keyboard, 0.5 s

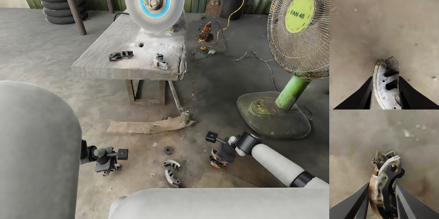R 258 697 369, -21 97 13, 54 0 84, 33. L -232 727 333, 27 96 4, 8 2 -100, 32. Base. Camera 775, 0 72 69, 100 0 0

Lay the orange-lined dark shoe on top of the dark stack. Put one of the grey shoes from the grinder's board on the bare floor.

R> f12 w2 z16 L> d2 f17 s6 k1 z17
